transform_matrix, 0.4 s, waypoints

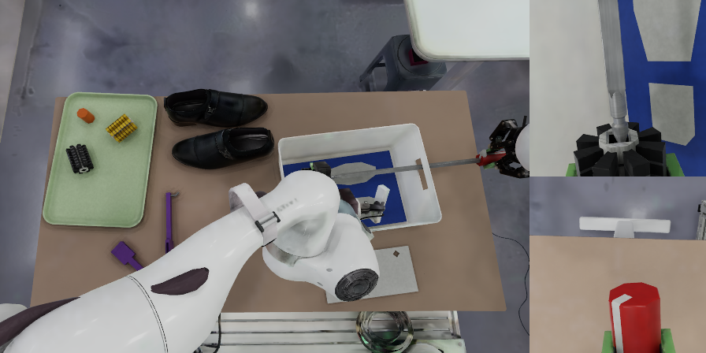R 519 -549 103, 0 4 -100, -99 -10 0, 29. L 482 -125 97, 67 4 -74, -74 -7 -67, 49. Camera 305 3 847, 23 -1 -97, -2 -100 0
right matrix: 0.105 -0.994 0.000 0.519 -0.994 -0.105 0.042 -0.549 -0.042 -0.004 -0.999 0.103; gripper: 0.029
left matrix: 0.076 -0.741 0.668 0.482 -0.997 -0.069 0.037 -0.125 0.019 -0.668 -0.744 0.097; gripper: 0.049

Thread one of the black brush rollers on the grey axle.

right matrix: 0.109 -0.994 -0.002 0.519 -0.993 -0.109 0.043 -0.548 -0.043 -0.003 -0.999 0.103; gripper: 0.000
left matrix: 0.083 -0.742 0.665 0.481 -0.996 -0.076 0.039 -0.129 0.022 -0.666 -0.746 0.097; gripper: 0.010
